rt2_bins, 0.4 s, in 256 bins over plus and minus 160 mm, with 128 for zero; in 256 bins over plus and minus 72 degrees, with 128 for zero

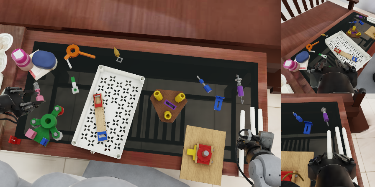R 454 -270 17, 46 15 -87, 31 -95 0, 16. L 228 401 240, 52 -24 -82, -43 -90 0, 34. Camera 120 -5 1193, 26 12 -96, 43 -90 0

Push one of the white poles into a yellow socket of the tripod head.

0 128 131 176 111 121 165 255 128 128 128 128 128 128 155
